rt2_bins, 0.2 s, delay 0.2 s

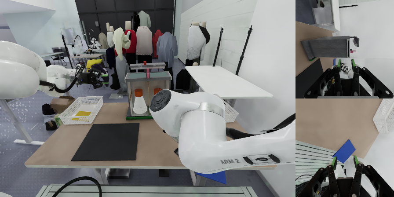R 269 -213 103, 29 -44 -85, 51 -68 53, 57. L 670 261 285, 4 -100 -8, 0 -8 100, 36. Camera -102 -43 547, 88 4 -47, 3 -100 -4

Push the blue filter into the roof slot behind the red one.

0 107 115 101 104 103 152 74 128 127 128 127 128 128 141
